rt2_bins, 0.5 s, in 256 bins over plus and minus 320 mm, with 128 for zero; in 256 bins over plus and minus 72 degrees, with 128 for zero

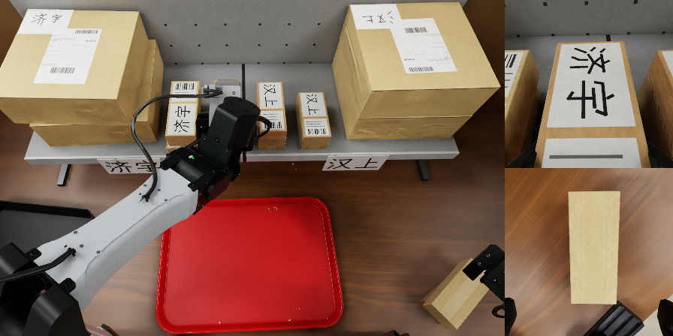R 123 -431 186, 17 -17 -97, -77 -64 -2, 92. L 447 50 244, 87 3 -49, 3 -100 0, 56. Camera 51 0 784, 46 -1 -89, 1 -100 1

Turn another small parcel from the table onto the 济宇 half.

0 128 128 128 128 128 128 0 128 128 128 128 128 128 213
